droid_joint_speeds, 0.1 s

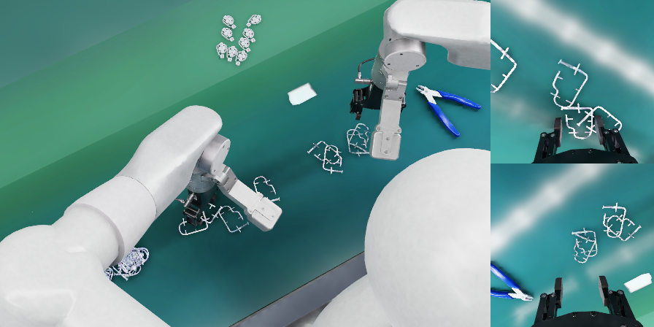R joints 78 57 -92 -104 -11 -9 80, 378 -237 100, 0 0 -100, 54 84 0, 46. L joints -90 21 123 -84 -7 2 -60, 396 102 16, -4 3 -100, -53 85 5, 43. Camera 19 227 1221, 32 -18 -93, -49 -87 0

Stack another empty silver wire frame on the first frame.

[0.00, 0.00, 0.00, 0.00, 0.00, 0.00, 0.00, 0.36, 0.00, 0.00, 0.00, 0.00, 0.01, 0.00, 0.01, 0.40]
